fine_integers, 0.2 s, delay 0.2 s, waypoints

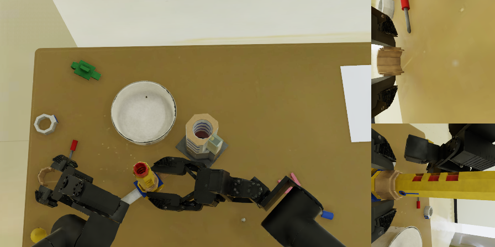R 320 47 74, 22 94 -26, 97 -23 1, 47. L 364 304 24, 35 60 -72, -87 50 0, 48. Camera 154 -16 1156, 27 -3 -96, -10 -100 0
32023,4714,7365,-15855,-12639,-12302,4715,36446,30436,2368,-12175,20983,4913,4764

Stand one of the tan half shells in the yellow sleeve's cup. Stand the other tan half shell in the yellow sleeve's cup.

32023,4714,7365,-15820,-12596,-12225,6002,36458,30416,2382,-12138,20980,4905,6386
